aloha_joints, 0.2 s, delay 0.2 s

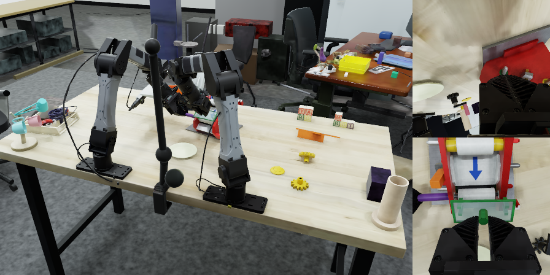R joints 50 104 87 -57 32 57, 335 -10 126, 55 -18 -82, -22 -97 7, 14. L joints -5 110 80 -46 37 -78, 398 107 72, 15 -61 -78, 91 -22 35, 0. Camera -879 -484 740, 81 31 -49, 36 -93 0
[-0.081, 1.912, 1.393, -0.804, 0.638, -1.368, 0.00, 0.865, 1.824, 1.511, -1.000, 0.565, 0.992, 0.15]

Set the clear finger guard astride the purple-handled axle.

[-0.088, 1.909, 1.395, -0.809, 0.667, -1.364, 0.00, 0.862, 1.825, 1.512, -0.968, 0.555, 0.980, 0.00]
